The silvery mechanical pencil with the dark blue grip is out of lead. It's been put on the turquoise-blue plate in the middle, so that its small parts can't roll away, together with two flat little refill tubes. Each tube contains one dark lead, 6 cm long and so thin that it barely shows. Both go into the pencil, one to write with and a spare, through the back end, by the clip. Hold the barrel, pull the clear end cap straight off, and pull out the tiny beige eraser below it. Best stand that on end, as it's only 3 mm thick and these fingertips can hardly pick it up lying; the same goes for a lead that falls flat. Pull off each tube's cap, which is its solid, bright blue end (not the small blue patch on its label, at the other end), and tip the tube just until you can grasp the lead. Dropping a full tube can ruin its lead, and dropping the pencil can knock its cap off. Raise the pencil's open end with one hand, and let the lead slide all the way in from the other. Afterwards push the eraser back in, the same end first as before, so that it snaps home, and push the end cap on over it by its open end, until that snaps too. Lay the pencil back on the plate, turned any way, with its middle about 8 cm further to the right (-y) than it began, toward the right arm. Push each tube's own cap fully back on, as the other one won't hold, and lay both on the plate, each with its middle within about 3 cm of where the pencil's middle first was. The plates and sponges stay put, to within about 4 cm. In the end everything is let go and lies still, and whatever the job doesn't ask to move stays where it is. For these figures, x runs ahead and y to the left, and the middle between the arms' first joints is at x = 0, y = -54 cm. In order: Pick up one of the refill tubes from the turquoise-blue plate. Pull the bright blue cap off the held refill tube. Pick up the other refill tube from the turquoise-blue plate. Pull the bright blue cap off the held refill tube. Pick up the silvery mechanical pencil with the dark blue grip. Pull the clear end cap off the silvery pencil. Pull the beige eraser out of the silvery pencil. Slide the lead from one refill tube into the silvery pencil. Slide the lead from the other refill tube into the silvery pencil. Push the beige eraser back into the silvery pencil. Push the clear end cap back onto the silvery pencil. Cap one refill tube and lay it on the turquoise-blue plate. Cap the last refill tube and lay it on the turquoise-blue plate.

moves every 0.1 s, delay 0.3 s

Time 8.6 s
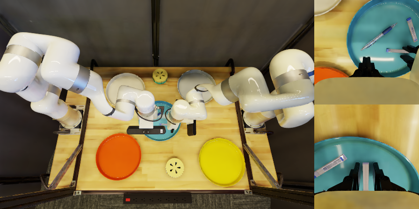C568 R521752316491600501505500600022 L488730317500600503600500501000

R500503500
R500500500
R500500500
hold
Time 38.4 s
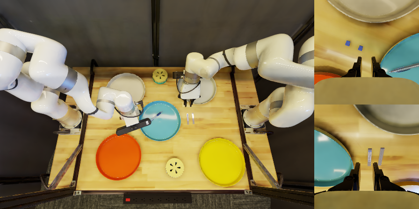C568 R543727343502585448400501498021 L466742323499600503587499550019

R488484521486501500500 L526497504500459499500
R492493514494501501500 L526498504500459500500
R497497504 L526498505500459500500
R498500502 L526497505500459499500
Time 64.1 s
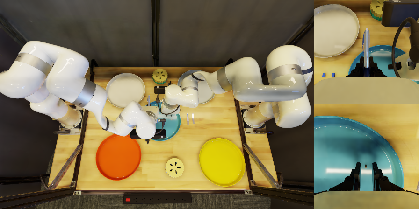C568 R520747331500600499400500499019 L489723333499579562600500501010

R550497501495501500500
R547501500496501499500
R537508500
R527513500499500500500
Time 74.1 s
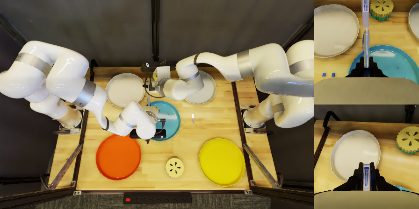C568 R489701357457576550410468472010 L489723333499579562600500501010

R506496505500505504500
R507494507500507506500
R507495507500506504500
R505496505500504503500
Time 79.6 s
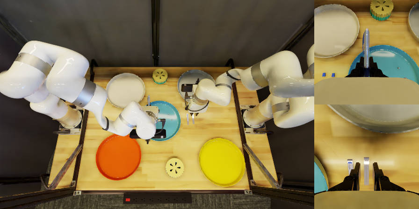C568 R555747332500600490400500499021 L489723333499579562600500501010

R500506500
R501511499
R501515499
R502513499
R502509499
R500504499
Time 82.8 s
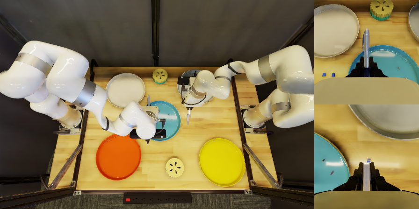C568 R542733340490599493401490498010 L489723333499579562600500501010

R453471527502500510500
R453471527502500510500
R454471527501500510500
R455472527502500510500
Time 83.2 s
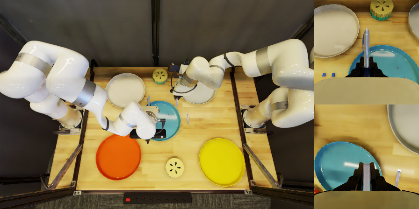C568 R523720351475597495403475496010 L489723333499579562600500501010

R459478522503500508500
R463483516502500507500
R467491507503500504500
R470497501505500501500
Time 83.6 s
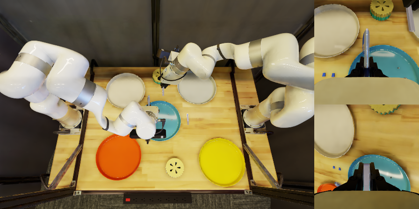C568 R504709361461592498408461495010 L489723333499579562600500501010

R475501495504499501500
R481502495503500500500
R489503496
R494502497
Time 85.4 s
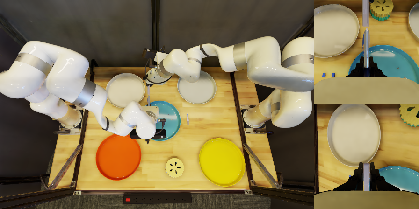C568 R489707360458590512410459489010 L489723333499579562600500501010

R500498499504500500500
R500498498504500500500
R500498498504500500500
R500498499504500500500
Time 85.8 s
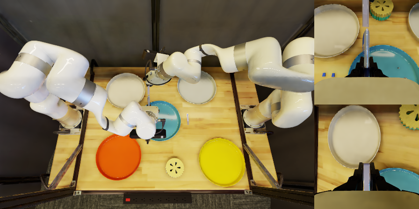C568 R489707360458589517409460487010 L489723333499579562600500501010

R500498499504500500500
R500498499504500500500
R500498498503500500500
R500498498503500500500
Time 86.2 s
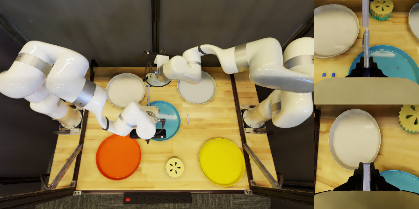C568 R489706360458588522409460485010 L489723333499579562600500501010

R500497499504500500500
R500497499504500500500
R500497498505499500500
R500497498506499501500
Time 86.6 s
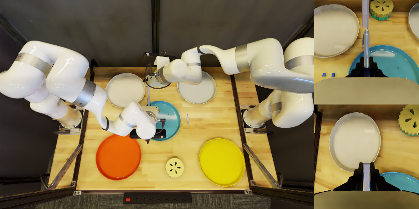C568 R489705359458587527409462483010 L489723333499579562600500501010

R499497498506500501500
R500497497506500500500
R499496497507500500500
R499496498507500500500
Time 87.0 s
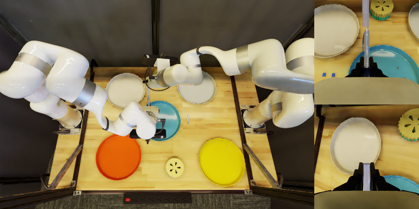C568 R489704359458584534410463479010 L489723333499579562600500501010

R499496497507500500500
R500496497507500501500
R499496496507499501500
R500497497507500500500
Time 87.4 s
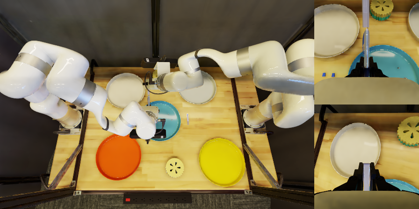C568 R489703358458580543409465476010 L489723333499579562600500501010

R500498498504500500500
R499498498502500500500
hold
hold
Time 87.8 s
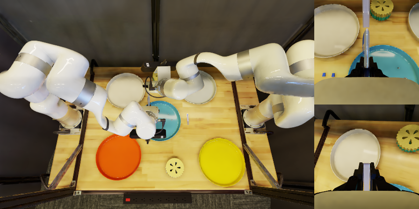C568 R489702356457576549410467472010 L489723333499579562600500501010

hold
hold
hold
hold
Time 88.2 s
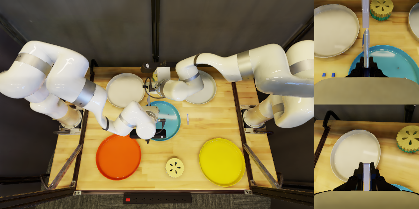C568 R489701356458576550410468472010 L489723333499579562600500501010

R502499502501501502500
R503497504501503503500
R506496506500506504500
R507493508500508506500
R507495506500506504500
R505496504500504503500
R503498503
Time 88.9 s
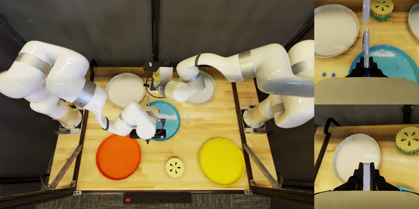C568 R491700359457572554410461480010 L489723333499579562600500501010

R502500501
hold
hold
hold
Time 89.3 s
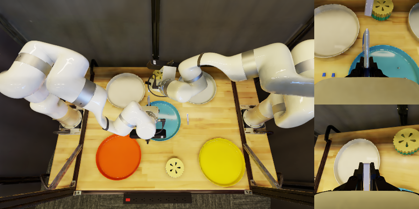C568 R492699360457571556410459483010 L489723333499579562600500501010

hold
R503499502
R506498503
R515501501497500498500
R523506498495500497500
R532515492492500495500
R538525485488500492500
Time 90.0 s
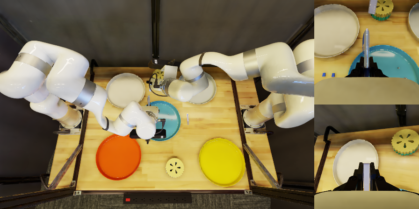C568 R495699360458573554410460484010 L489723333499579562600500501010

R542530481486500491500
R544532480486500490500
R545532480486500490500
R545532479485500490500
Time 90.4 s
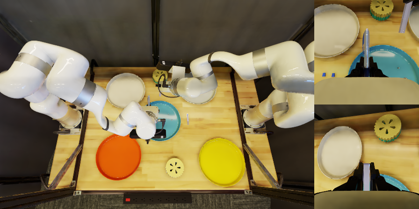C568 R510708354466585541406467490010 L489723333499579562600500501010

R545533479485501490500
R544533479486501490500
R545533479486500489500
R545533479486500489500
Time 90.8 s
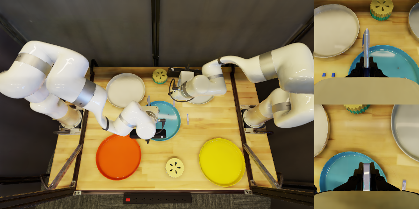C568 R529722345480596520402480496010 L489723333499579562600500501010

R541532481487500491500
R538532482488500492500
R528532488492501494500
R519532492496501496500
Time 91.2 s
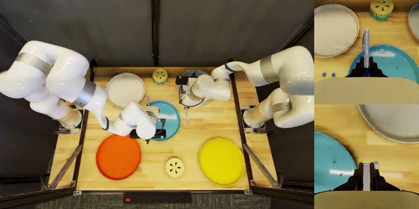C568 R546736336494600499400494498010 L489723333499579562600500501010

R512529495498500497500
R508526497
R505517498
R504511499
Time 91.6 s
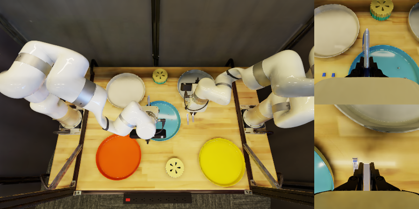C568 R555748332499600491400499499010 L489723333499579562600500501010

R501505500
R501503499
R499501499500500500514
R500500500500500500512
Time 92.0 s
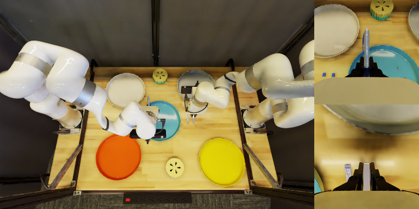C568 R556753331501600490400501499010 L489723333499579562600500501010

R500500500500500500509
hold
hold
hold
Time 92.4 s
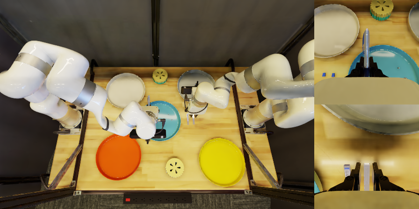C568 R556753331500600490400500499021 L489723333499579562600500501010

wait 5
R500499500
R500497500
R500491500
R499485500
R492479501
R486475502501500501500
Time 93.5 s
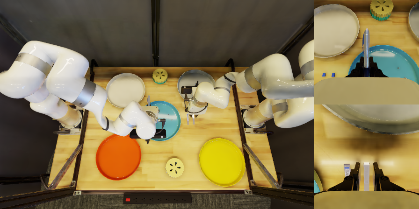C568 R556752331501600490400501499021 L489723333499579562600500501010

R469478505503500502500
R456483506503500502500
R448489506503500501500
R444493506504500500500
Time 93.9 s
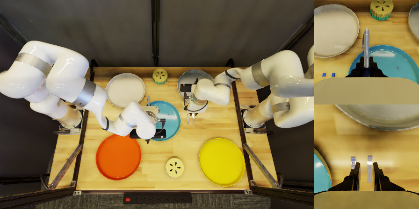C568 R550743332500600492400500499021 L489723333499579562600500501010

R448499506504499500500
R454503505
R468510503
R478516502501500500500
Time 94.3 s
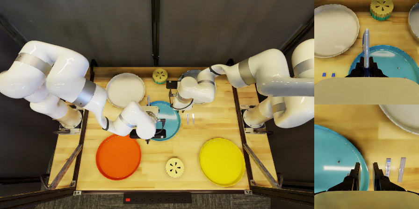C568 R529740335500600498400500499021 L489723333499579562600500501010

R488514502
R494509501
R498504500
hold
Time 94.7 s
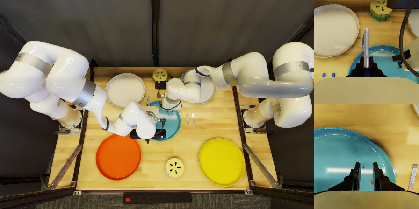C568 R519745336500600499400500498021 L489723333499579562600500501010

hold
hold
R499501498
R499503496
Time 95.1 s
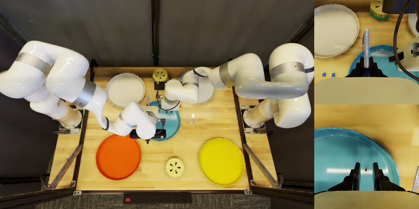C568 R518746336500600499400500498021 L489723333499579562600500501010

R500506493
R501509491
R501511492
R501512494
R501509497
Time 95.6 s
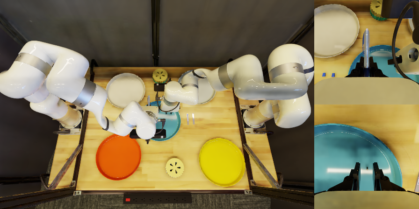C568 R518748333500600499400500499021 L489723333499579562600500501010

R501507499
R501505500
R501503500
R501501500500500500495
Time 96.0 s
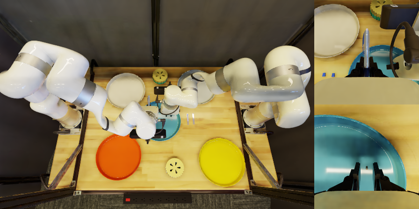C568 R518751332500600499400500498021 L489723333499579562600500501010

R500500500500500500495
R500500500500500500489
R500500500500500500491
R500500500500500500492
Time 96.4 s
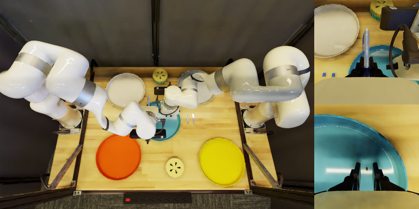C568 R518752332500600499400500498018 L489723333499579562600500501010

R500500500500500500494
R500500500500500500495
hold
hold
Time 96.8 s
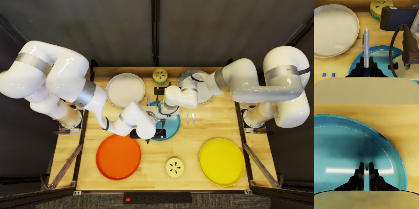C568 R518752332500600499400500498004 L489723333499579562600500501010

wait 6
R500499500
R500497500
R500490500
R500483500
R497472504497500500500
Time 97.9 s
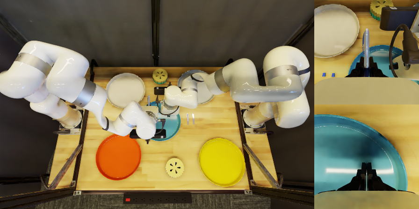C568 R518752332500600499400500498001 L489723333499579562600500501010

R495464507494500500500
R487456517488501502500
R483452523482501501500
R479450530479502501500
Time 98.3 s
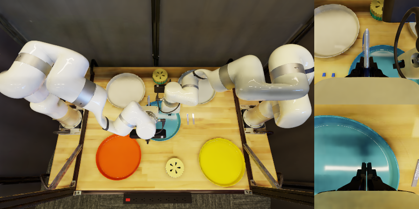C568 R518742333502600494400502498001 L489723333499579562600500501010

R477450532477501502500
R475453532477501501500
R474456531477501501500
R466468523476501501500
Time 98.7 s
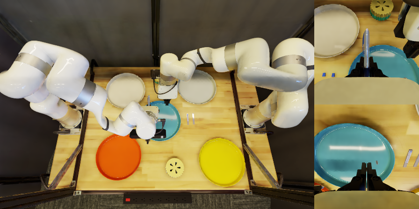C568 R513722343502593462400501498001 L489723333499579562600500501010

R459481516476501501500
R460498505481500500500
R464508499485501500500
R476511494491500501500
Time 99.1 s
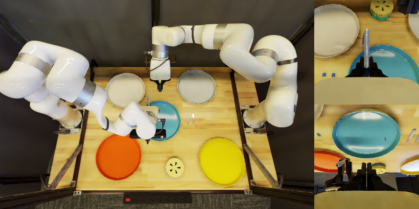C568 R500706350501572431400500498001 L489723333499579562600500501010

R488512496
R495505495
R498502496
hold
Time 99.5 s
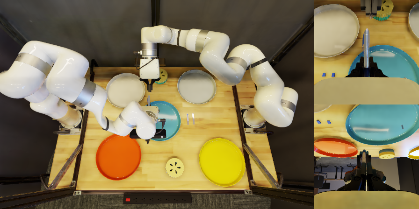C568 R490709349501561421400500499001 L489723333499579562600500501010

hold
hold
hold
R500500499
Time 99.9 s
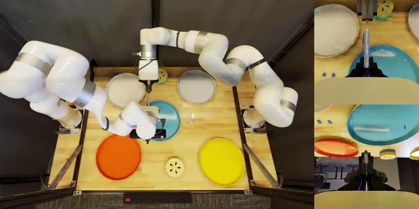C568 R490710348501561421400500499001 L489723333499579562600500501010

R500501499
R500501497
R500502497
R501502496
R501503496
R500502497
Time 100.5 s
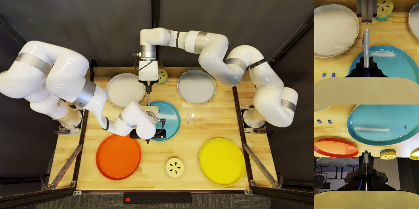C568 R489710347501561421400500499001 L489723333499579562600500501010

R500502498
R500501498
R500501498
hold
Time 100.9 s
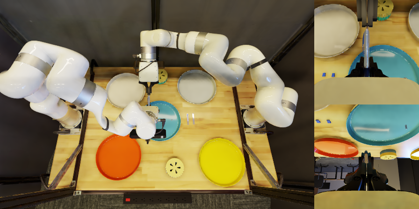C568 R489711346501561421400500499001 L489723333499579562600500501010

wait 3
R500501499
R500501498
R500501498
R500501498
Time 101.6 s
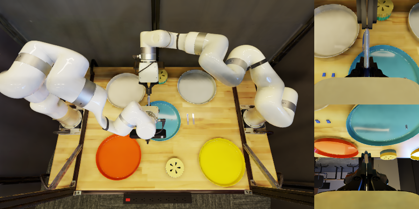C568 R489712346501561421400500499001 L489723333499579562600500501010

hold
hold
hold
hold
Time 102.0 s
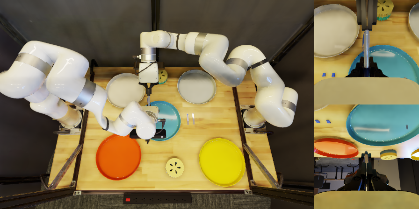C568 R489712345501561421400500499001 L489723333499579562600501501010

R500501499499500500509
R500501500499500500509
R501501500500500499507
hold
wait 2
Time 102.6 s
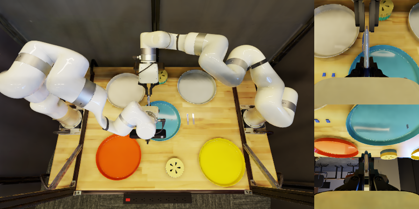C568 R490712345501561421400500499009 L489723333499579562600501501010

hold
R500498502
R500497504
R499497506
R499497506
R500499503500500500495
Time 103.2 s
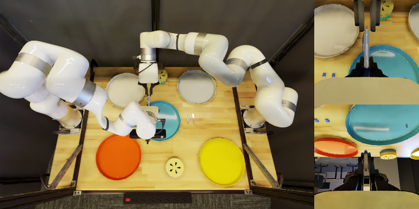C568 R489711345501561421400500499009 L489723333499579562600501501010

R500500501500500501495
R500500500500500500495
hold
hold
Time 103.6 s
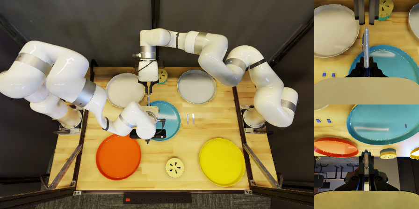C568 R489711346501561421400500498001 L489723333499579562600501501010

hold
hold
hold
hold
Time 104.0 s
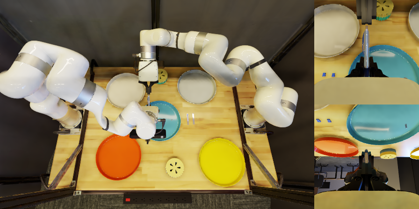C568 R489710347501561421400500499000 L489723333499579562600501501010

hold
hold
R500501500
R500501499
R500501498
R500502498
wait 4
